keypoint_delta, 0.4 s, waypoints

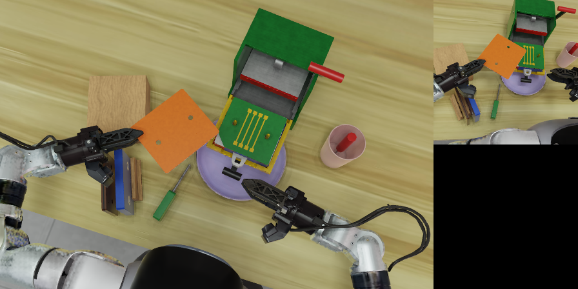R 55 767 136, -87 0 49, 0 100 -1, 23. L -141 762 225, 96 -2 26, -2 -100 0, 3. Camera 978, 0 97 26, 100 0 0

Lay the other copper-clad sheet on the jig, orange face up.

R500500500500495500500504500 L562505505508509441507500441
